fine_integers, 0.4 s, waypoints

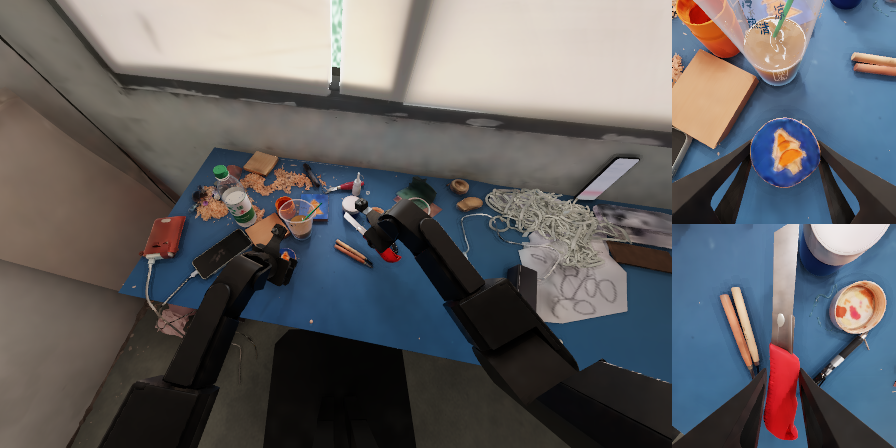R 484 -99 62, 15 14 -98, 69 -73 0, 34. L 435 161 44, 50 -24 -83, -44 -90 0, 67. Base. Camera 216 24 614, 51 -2 -86, -1 -100 1
48358,-9860,6193,-28339,-11288,-2979,3388,43526,16105,4397,28170,-6467,8457,6667,0,0,0

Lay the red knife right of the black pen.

43740,-18565,5304,-30111,-6649,-3008,0,50366,20322,5997,28785,-4631,9127,2590,-12,14,-1
